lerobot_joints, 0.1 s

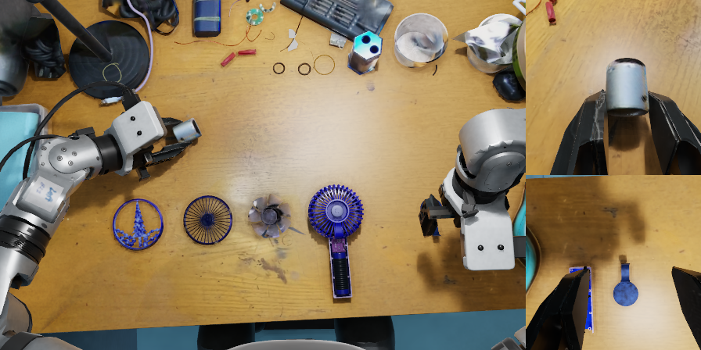R joints -95 -73 107 11 15 -74 77, 164 -207 82, -46 -1 -89, 0 100 -1, 59. L joints -57 76 -71 11 -57 0 -41, 314 148 32, 32 -71 -63, -91 -41 0, 28. Camera 165 -4 714, 12 5 -99, -4 -100 -6
{"right_j1.pos": -94.7, "right_j2.pos": -72.5, "right_j3.pos": 107.2, "right_j4.pos": 10.5, "right_j5.pos": 15.1, "right_j6.pos": -73.9, "right_j7.pos": 76.9, "right_grip.pos": 74, "left_j1.pos": -56.9, "left_j2.pos": 76.4, "left_j3.pos": -71.4, "left_j4.pos": 11.5, "left_j5.pos": -56.6, "left_j6.pos": 0.0, "left_j7.pos": -40.7, "left_grip.pos": 35}

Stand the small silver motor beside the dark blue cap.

{"right_j1.pos": -94.8, "right_j2.pos": -73.0, "right_j3.pos": 107.7, "right_j4.pos": 11.3, "right_j5.pos": 16.1, "right_j6.pos": -73.8, "right_j7.pos": 77.1, "right_grip.pos": 75, "left_j1.pos": -58.7, "left_j2.pos": 78.2, "left_j3.pos": -70.4, "left_j4.pos": 9.0, "left_j5.pos": -58.5, "left_j6.pos": 2.0, "left_j7.pos": -41.6, "left_grip.pos": 26}
